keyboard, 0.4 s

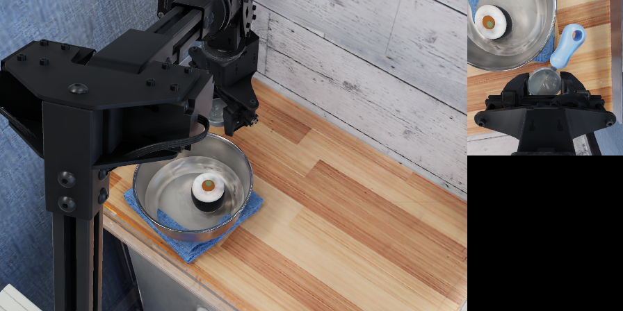R -13 557 435, -2 100 -2, -64 1 77, 35. Camera 612, 0 83 56, 100 0 0

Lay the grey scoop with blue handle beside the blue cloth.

> d17 r28 s29 k2 x34
